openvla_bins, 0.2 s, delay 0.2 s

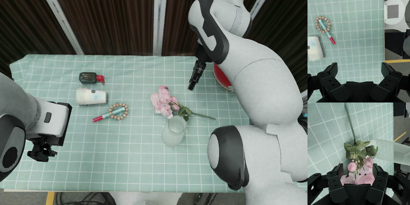R 149 -74 841, -29 81 51, -23 45 -86, 58. L -269 95 603, -1 38 93, -9 92 -37, 85. Camera 896, 1 -35 -94

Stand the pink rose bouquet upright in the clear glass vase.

122 144 139 126 127 127 174 128 128 128 128 128 128 255
